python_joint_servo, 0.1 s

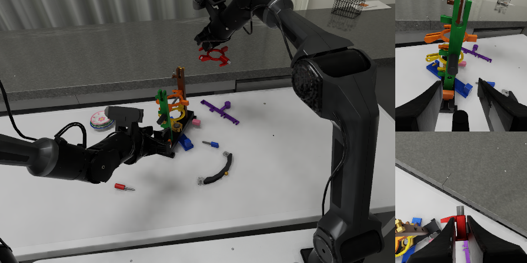R joints 13 116 -115 16 56 -25, 517 -112 241, 53 34 -78, 57 -82 2, 11. L joints -48 87 -30 -23 -35 1, 309 39 126, 80 -48 -36, -45 -87 17, 45. Camera -172 -31 582, 72 -4 -70, -9 -99 -4
right.servo_j([0.219, 2.020, -2.014, 0.284, 0.982, -0.434])
right.gripper.move(0.011)
left.servo_j([-0.834, 1.519, -0.526, -0.397, -0.615, 0.020])
left.gripper.move(0.045)

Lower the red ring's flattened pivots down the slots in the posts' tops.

right.servo_j([0.264, 2.005, -2.148, 0.373, 0.974, -0.468])
right.gripper.move(0.000)
left.servo_j([-0.820, 1.330, -0.502, -0.337, -0.540, -0.146])
left.gripper.move(0.046)
